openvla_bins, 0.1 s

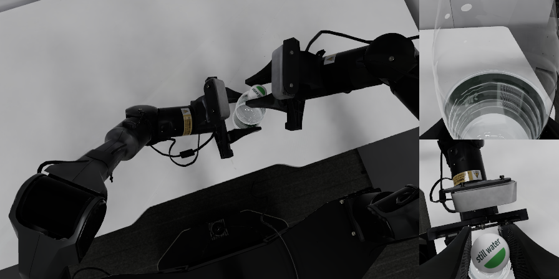R 76 -79 635, -76 11 64, 1 -98 18, 30. L 82 -52 769, 92 -11 37, 20 96 -19, 59. Camera 864, 0 -18 -98

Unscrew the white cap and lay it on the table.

128 126 118 128 129 138 0 128 128 128 128 128 128 47
